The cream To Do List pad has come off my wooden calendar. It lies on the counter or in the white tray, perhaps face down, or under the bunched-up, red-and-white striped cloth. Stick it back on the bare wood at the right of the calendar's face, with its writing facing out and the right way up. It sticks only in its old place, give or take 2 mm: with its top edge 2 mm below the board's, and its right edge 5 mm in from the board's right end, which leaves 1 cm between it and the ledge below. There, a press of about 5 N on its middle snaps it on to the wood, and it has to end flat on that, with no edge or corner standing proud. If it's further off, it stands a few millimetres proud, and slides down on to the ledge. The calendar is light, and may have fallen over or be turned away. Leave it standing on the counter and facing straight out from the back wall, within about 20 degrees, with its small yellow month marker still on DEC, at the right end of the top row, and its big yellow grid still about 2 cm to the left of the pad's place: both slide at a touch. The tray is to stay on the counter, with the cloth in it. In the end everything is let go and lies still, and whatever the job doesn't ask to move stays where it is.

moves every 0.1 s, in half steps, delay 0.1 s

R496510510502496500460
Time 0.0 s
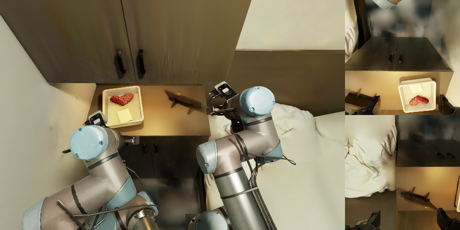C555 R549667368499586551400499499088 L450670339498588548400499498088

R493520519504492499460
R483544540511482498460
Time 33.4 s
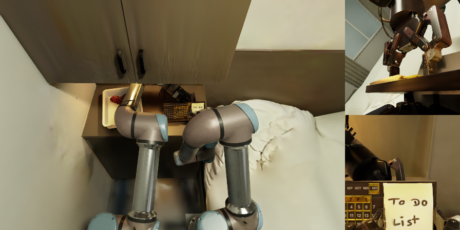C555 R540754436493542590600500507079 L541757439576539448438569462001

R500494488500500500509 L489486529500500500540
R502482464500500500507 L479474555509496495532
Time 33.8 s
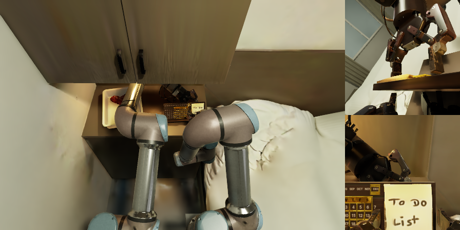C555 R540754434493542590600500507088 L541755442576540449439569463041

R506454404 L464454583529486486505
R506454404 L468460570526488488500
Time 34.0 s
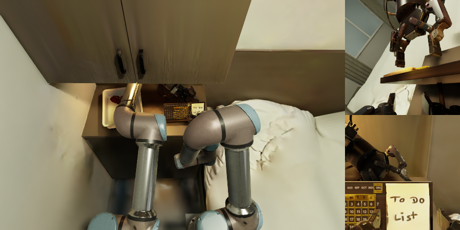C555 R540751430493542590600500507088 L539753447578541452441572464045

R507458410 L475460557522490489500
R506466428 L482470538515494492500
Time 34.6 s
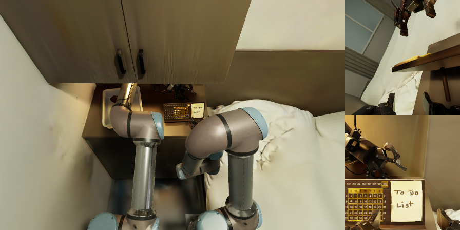C555 R541745417493542590600500507088 L535748455582541460446579470045

R501498494 L497498504
hold
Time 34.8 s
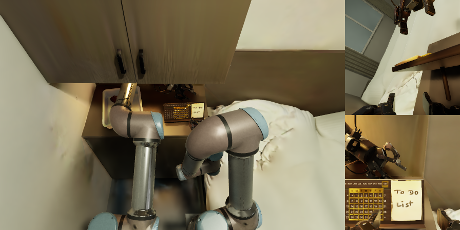C555 R541745416493542590600500507088 L535747455582541461446579470045

hold
hold
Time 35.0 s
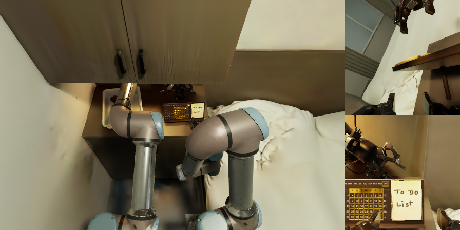C555 R541745416493542590600500507088 L535747455582541461446579470045

hold
hold
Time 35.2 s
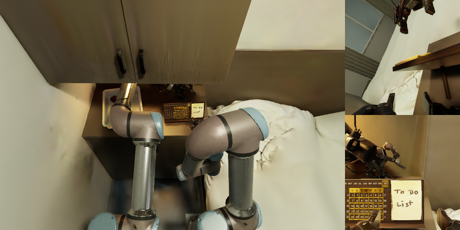C555 R541745416493542590600500507088 L535747455582541461446579471045

hold
hold
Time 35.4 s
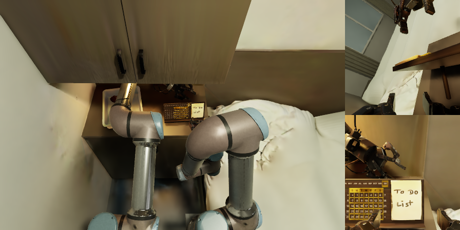C555 R541745416493542590600500507088 L535747455582541461446579471045

hold
hold
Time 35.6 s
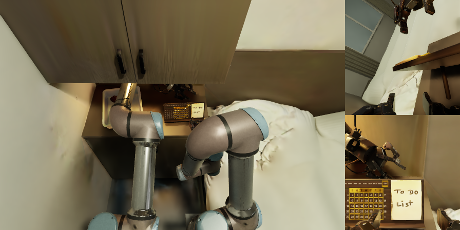C555 R541745416493542590600500507088 L535747455582541461446579471045

hold
hold
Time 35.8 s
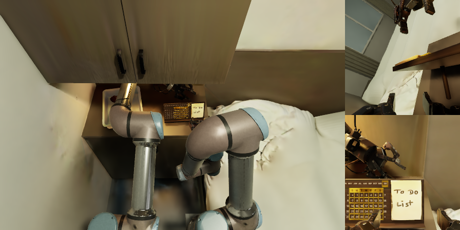C555 R541745416493542590600500507088 L535747455582541461446579471045

hold
hold
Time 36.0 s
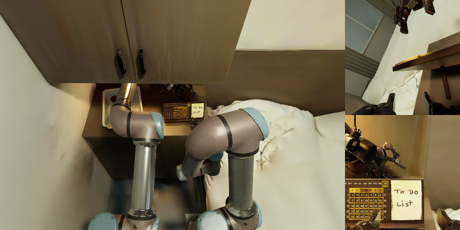C555 R541745416493542590600500507088 L535747455582541461446579470045

done
